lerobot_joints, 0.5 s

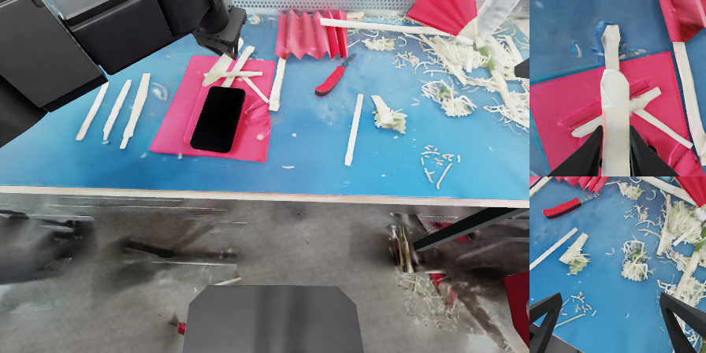R joints -21 57 -5 -113 -71 4 86, 520 -366 174, 58 27 -77, 42 -91 1, 99. L joints 71 -25 -72 80 67 29 -74, 698 105 69, 37 -13 -92, -38 -93 -1, 26. Torso joints 100. Base. Camera 219 25 373, 50 0 -87, 0 -100 0
{"right_j1.pos": -20.8, "right_j2.pos": 57.5, "right_j3.pos": -5.2, "right_j4.pos": -113.1, "right_j5.pos": -70.9, "right_j6.pos": 3.8, "right_j7.pos": 86.0, "right_grip.pos": 99, "left_j1.pos": 70.6, "left_j2.pos": -24.8, "left_j3.pos": -72.0, "left_j4.pos": 80.3, "left_j5.pos": 66.6, "left_j6.pos": 29.4, "left_j7.pos": -74.4, "left_grip.pos": 26, "t1.pos": 100.0, "forward.pos": 0.0, "left.pos": 0.0, "turn_left.pos": 0.0}

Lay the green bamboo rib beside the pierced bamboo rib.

{"right_j1.pos": -20.8, "right_j2.pos": 57.5, "right_j3.pos": -5.2, "right_j4.pos": -113.1, "right_j5.pos": -70.9, "right_j6.pos": 3.8, "right_j7.pos": 86.0, "right_grip.pos": 99, "left_j1.pos": 68.4, "left_j2.pos": -42.7, "left_j3.pos": -69.9, "left_j4.pos": 88.6, "left_j5.pos": 71.1, "left_j6.pos": 29.4, "left_j7.pos": -74.4, "left_grip.pos": 0, "t1.pos": 100.0, "forward.pos": 0.0, "left.pos": 0.0, "turn_left.pos": 0.0}
